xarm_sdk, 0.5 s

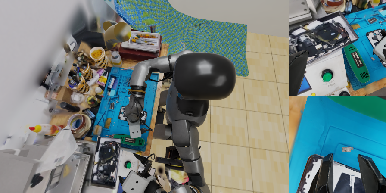R 184 120 43, -10 25 -96, 94 33 -2, 28. L 165 278 258, 74 -31 -59, -37 -93 3, 82. Camera 127 175 776, 5 -29 -96, -98 -18 0
right.set_servo_cartesian([183.8, 120.3, 43.1, -179.1, -15.6, 109.0])
right.set_gripper_position(287)
left.set_servo_cartesian([164.7, 277.7, 257.6, 177.4, -53.8, -19.5])
left.set_gripper_position(850)

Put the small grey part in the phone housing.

right.set_servo_cartesian([189.2, 120.9, 40.0, -179.5, -14.9, 109.7])
right.set_gripper_position(298)
left.set_servo_cartesian([164.8, 277.9, 257.8, 177.5, -53.8, -19.6])
